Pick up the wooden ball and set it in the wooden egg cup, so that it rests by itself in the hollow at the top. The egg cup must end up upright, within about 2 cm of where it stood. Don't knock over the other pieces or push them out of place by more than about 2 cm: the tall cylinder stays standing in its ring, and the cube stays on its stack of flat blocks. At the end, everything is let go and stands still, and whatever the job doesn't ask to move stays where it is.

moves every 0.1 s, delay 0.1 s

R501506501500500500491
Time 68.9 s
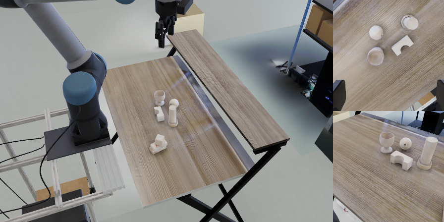C543 R502650500500600501464501407085

R502513502500500500491
R505532505500500500492
R506546507
R508561509500500501492
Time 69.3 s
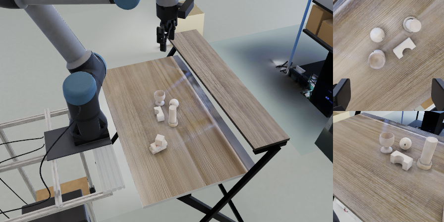C543 R504656501501600501464501407076

R508566510500500501492
R508571510500500501492
R508571510
R507571509
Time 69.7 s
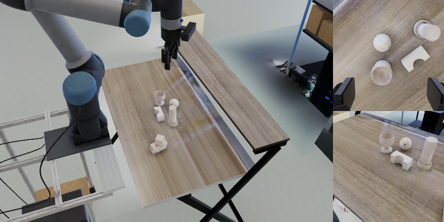C543 R507680504501600501464501407068

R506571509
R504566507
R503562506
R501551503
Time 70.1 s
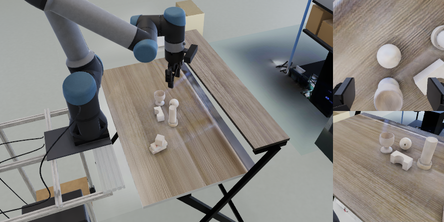C543 R511704507501600501464501407068

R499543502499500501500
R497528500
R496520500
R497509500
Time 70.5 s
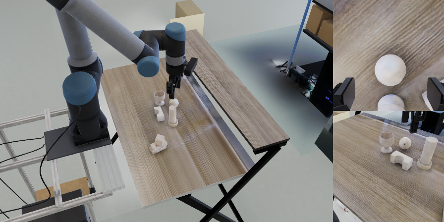C543 R511717508501600500464500407068

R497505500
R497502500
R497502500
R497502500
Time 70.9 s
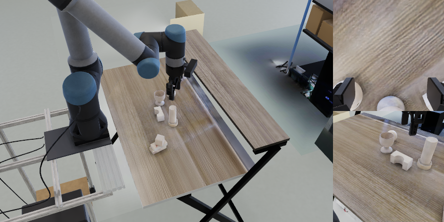C543 R511719508501600500464500407068

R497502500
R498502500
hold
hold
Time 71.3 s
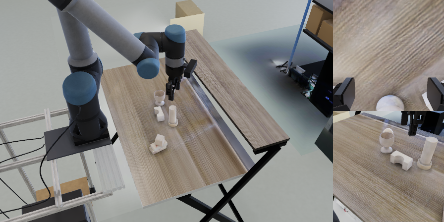C543 R511719508500600500464500407068

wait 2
R499500506500509500500
R498500512500518500500
R497500519500529500500
R498500521500533500500
R498500523500537500500
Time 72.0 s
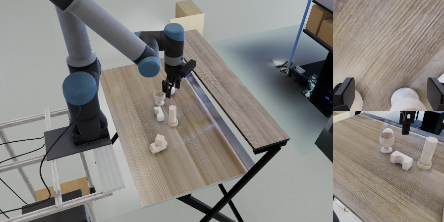C543 R509719512500600500442500418068

R498499524500537500500
R498499524500537499500
R499499524500536499500
R499499524500536499500
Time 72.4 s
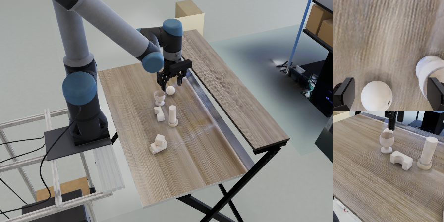C543 R508719521500600500411500453068

R499499524500536500500
R499499519500529500500
R499499514500522500500
R500499507500511500500
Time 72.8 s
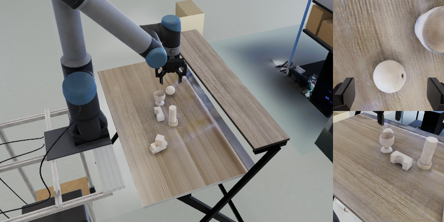C543 R507719528500600500400500493068

R501499504500505500500
R502499501
R502499501
hold
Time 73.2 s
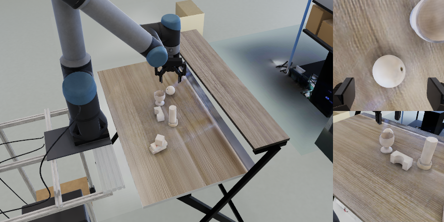C543 R507719530500600500400500500068

hold
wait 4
R500505500
R500510501
R500520501
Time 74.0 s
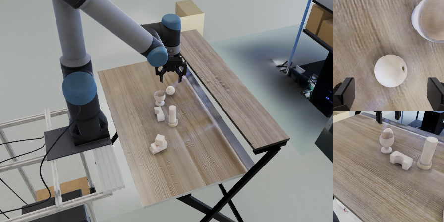C543 R507720530500600500400500500068

R499527501
R499528500
R498524500
R499516499
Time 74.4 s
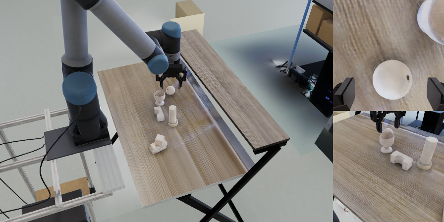C543 R508729530500600500400500500068

R498511499
R499505499
R498503500
hold
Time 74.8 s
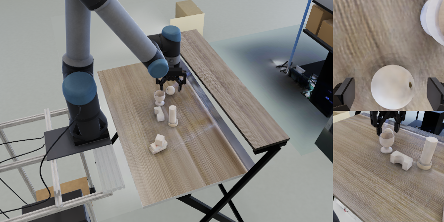C543 R508732530500600500400500500068

hold
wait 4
R500500499500500500460
R500499499500500500460
R500496500500500500460
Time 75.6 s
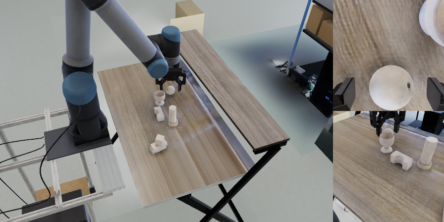C543 R507732530500600500400500500060

R500493500500500500460
R501484500500500500461
R501477499500500499461
R498466495500500499461
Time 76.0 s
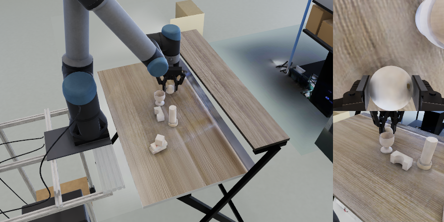C543 R507729530499600500400499500039

R494460490
R486463478
R479471469
R477484467
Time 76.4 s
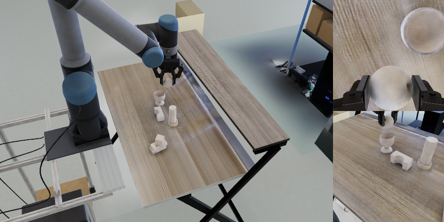C543 R503718525499600500400499500039

R479490471
R486497480
R490497486
R496499494
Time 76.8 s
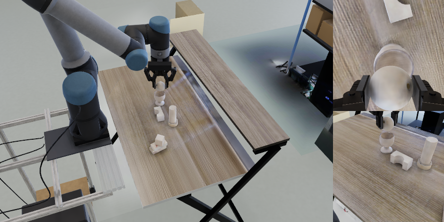C543 R496715515500600500400500500039

R498498497
hold
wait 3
R501504499
R500509499
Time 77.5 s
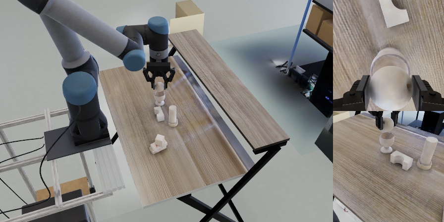C543 R495714514500600500400500500039

R500514499
R500515499
R500512499
R500508500
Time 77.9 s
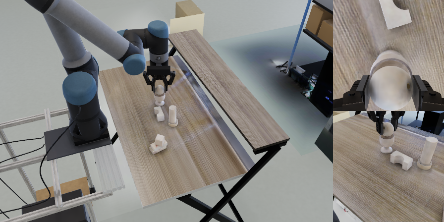C543 R495719514500600500400500500039

R500504500
R500503500
hold
hold
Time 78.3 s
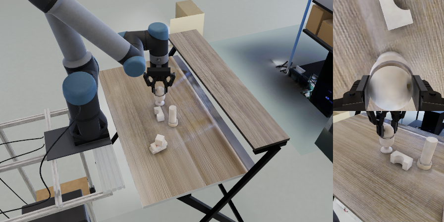C543 R495720514500600500400500500039

hold
R499500500500500500519
R500500500500500500519
R500494500500500500519
R500490500500500500515
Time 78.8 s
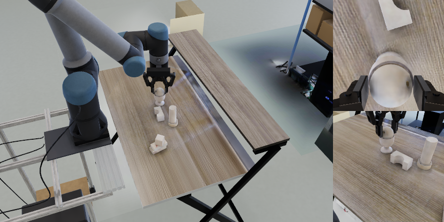C543 R495720514500600500400500500050

R500474500
R501463500
R502448500
R502444500
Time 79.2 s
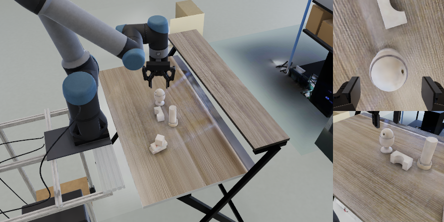C543 R495711514499600500400499500058

R502453500
R501467500
R501485500
R501492500
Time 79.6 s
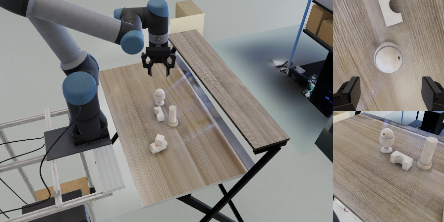C543 R495696514500600500400500500058

R501498500
R501498500
R501498500
R501498500
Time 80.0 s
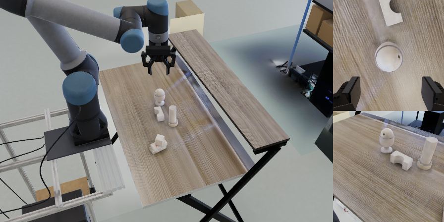C543 R495696514500600500400500500058

hold
hold
hold
hold
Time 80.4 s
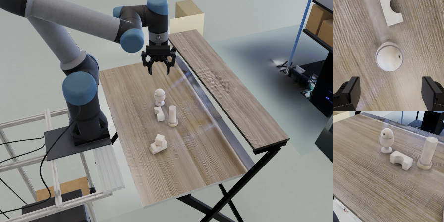C543 R495695514500600500400500500058

hold
hold
hold
hold
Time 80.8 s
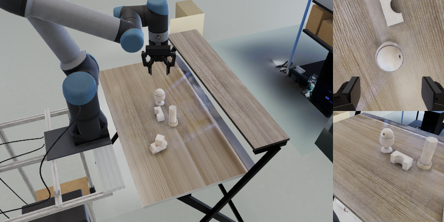C543 R495695514500600500400500500058

done
